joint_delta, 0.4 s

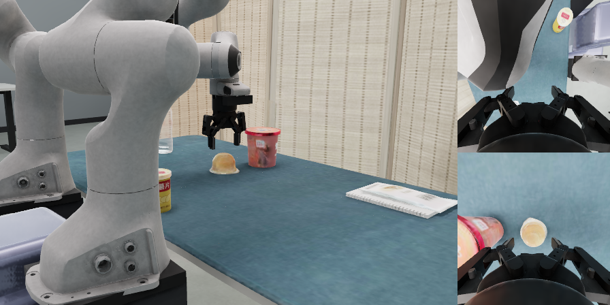R joints 31 37 10 -100 -9 136 91, 509 182 80, 1 0 -100, -100 0 -1, 85. L joints -1 -40 0 -153 0 113 45, 335 248 313, 0 1 -100, -100 2 0, 85. Camera -269 -895 356, 58 79 -22, 81 -59 0

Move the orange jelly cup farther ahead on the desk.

R479446507474515471477500
